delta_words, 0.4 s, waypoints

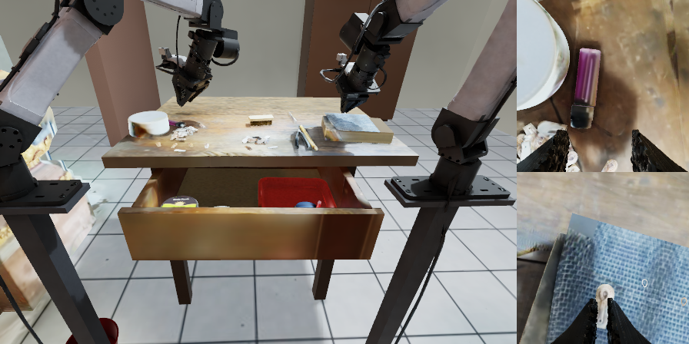R 248 215 737, -8 87 48, 98 -1 18, 10. L -208 209 772, -44 87 21, 37 -3 93, 40. Camera 286, 1 50 87, 100 -2 0

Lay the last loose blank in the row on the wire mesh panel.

R left 6 down 2 away 6 tipaway 3 ccw 1 tipleft 2 close 5 L left 7 down 4 near 4 tipnear 1 tipleft 4 close 1
